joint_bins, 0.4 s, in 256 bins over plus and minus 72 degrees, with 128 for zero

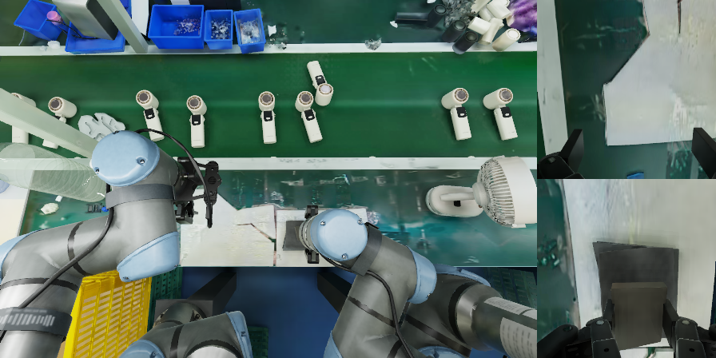R joints -29 -79 -142 -49 90 152, 264 -66 75, 0 -1 -100, -100 3 0, 41. L joints -77 -75 -133 -62 90 102, 360 230 140, 0 0 -100, -100 0 0, 88. Camera 263 38 739, 23 1 -97, 0 -100 -1

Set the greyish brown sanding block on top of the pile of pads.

128 126 127 131 128 128 2 128 128 128 128 128 128 255
